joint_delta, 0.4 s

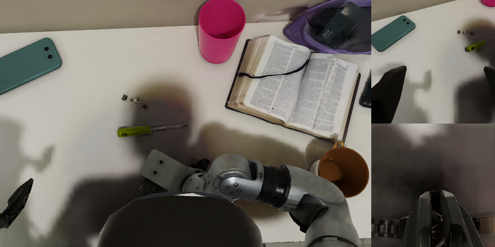R joints -49 -20 57 -20 85 71 -51, 162 35 12, 23 38 -89, 86 -51 1, 8. L joints 15 38 77 -51 -14 77 -85, 153 281 189, 77 -30 -57, -34 -94 3, 82. Camera 112 9 721, 22 0 -98, 0 -100 0

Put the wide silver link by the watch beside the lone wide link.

R401568431608672509364492
